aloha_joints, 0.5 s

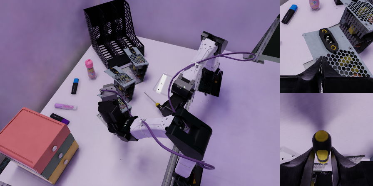R joints 73 114 87 -62 9 -76, 164 28 54, 15 -4 -99, 51 86 4, 26. L joints -8 91 48 27 44 11, 409 138 169, 60 -78 -20, -79 -61 0, 0. Camera 84 595 942, 21 -57 -80, -94 -35 0
[-0.135, 1.580, 0.836, 0.473, 0.770, 0.190, 0.00, 1.274, 1.997, 1.514, -1.084, 0.156, -1.324, 0.31]

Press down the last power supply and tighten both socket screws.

[-0.135, 1.580, 0.836, 0.473, 0.770, 0.190, 0.00, 1.279, 2.020, 1.493, -1.094, 0.157, -1.329, 0.00]
